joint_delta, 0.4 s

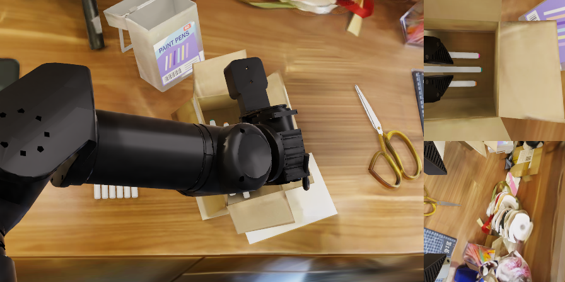R joints 12 -34 -55 -145 7 81 84, 374 -461 270, 76 27 -59, 35 -93 3, 108. L joints -86 11 -111 -96 157 -15 72, 442 -71 23, 24 4 -97, 18 -98 0, 17. Camera 146 193 863, 34 -26 -90, -10 -96 25

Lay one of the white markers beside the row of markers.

L503499497504499502497501
